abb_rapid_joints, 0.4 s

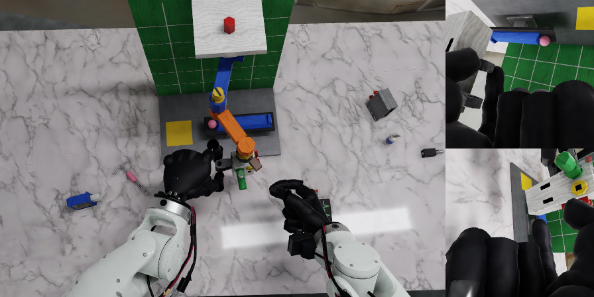R joints -116 -48 76 -126 56 31 -28, 365 -135 172, 63 76 16, -33 8 94, 25, tips -15 -139 196, -4 -167 190, -30 -137 94, -13 -136 82, 2 -128 80. L joints 85 -62 -40 -108 50 33 5, 418 -23 160, 15 -75 -65, 99 16 4, 16, tips -27 154 183, -18 167 177, -29 139 86, -18 136 76, 1 130 70. Camera 165 -24 1124, 29 0 -96, -2 -100 0
T_ROB_R: MoveAbsJ [-115.7,-48.0,76.2,-125.9,56.3,30.7,-27.9], vmax, fine, tool0;
T_ROB_R: g_MoveTo 25.4;
T_ROB_R: Set_thumb [-15.1,-139.4,196.5];
T_ROB_R: Set_index [-4.3,-166.7,189.9];
T_ROB_R: Set_middle [-29.7,-137.5,94.5];
T_ROB_R: Set_ring [-13.3,-136.2,82.5];
T_ROB_R: Set_little [1.9,-128.4,80.2];
T_ROB_L: MoveAbsJ [84.8,-61.7,-40.4,-108.5,50.0,32.9,4.8], vmax, fine, tool0;
T_ROB_L: g_MoveTo 15.9;
T_ROB_L: Set_thumb [-27.1,154.2,182.8];
T_ROB_L: Set_index [-18.3,166.9,177.3];
T_ROB_L: Set_middle [-28.9,138.8,85.5];
T_ROB_L: Set_ring [-17.9,135.7,75.6];
T_ROB_L: Set_little [1.0,130.2,69.6];

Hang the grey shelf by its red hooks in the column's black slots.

T_ROB_R: MoveAbsJ [-114.2,-41.4,77.6,-121.5,50.1,28.2,-23.9], vmax, fine, tool0;
T_ROB_R: g_MoveTo 33.2;
T_ROB_R: Set_thumb [-16.9,-137.3,197.5];
T_ROB_R: Set_index [-5.6,-169.1,191.3];
T_ROB_L: g_MoveTo 0.0;
T_ROB_L: Set_thumb [-27.4,154.1,182.8];
T_ROB_L: Set_index [-18.3,167.0,177.3];
